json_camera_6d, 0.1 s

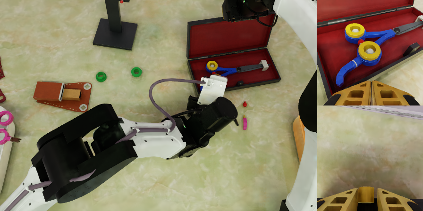R 204 -255 760, -14 -14 98, 98 -18 12, 19. L 150 -29 769, 34 -54 77, 94 26 -23, 2. Camera 707, 4 -42 -91
{"right": {"position": [0.204, -0.255, 0.760], "rotation": [-0.156, -0.975, -0.159, 0.977, -0.175, 0.118], "gripper": 0.019}, "left": {"position": [0.150, -0.029, 0.769], "rotation": [0.077, -0.800, -0.594, 0.936, 0.263, -0.233], "gripper": 0.002}}

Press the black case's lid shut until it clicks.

{"right": {"position": [0.203, -0.258, 0.759], "rotation": [-0.155, -0.974, -0.168, 0.977, -0.176, 0.116], "gripper": 0.014}, "left": {"position": [0.146, -0.024, 0.775], "rotation": [0.100, -0.806, -0.584, 0.939, 0.271, -0.213], "gripper": 0.001}}
